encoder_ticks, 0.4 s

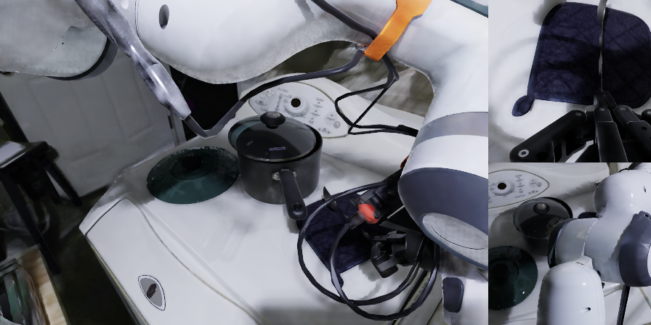R joints -16 47 -40 -84 63 91 27, 559 -351 50, 27 58 -77, 96 -21 18, 3. Camera 214 -461 439, 51 65 -56, 74 -66 -8
1865,2580,1588,1087,2762,3087,2358,3

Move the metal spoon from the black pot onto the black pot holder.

1868,2584,1595,1067,2782,3120,2341,0
